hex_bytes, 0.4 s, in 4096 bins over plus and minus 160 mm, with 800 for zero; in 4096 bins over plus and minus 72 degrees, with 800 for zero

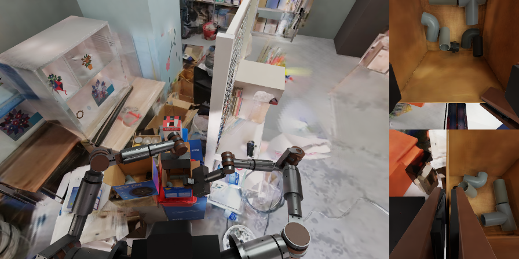R -43 1020 405, -72 69 0, -4 -3 100, 3. L -99 965 470, -2 99 -10, 100 3 5, 72. Camera 1453, 0 78 62, 100 0 0

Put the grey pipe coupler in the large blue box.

800800800800800800FFF795808C5F800789808000
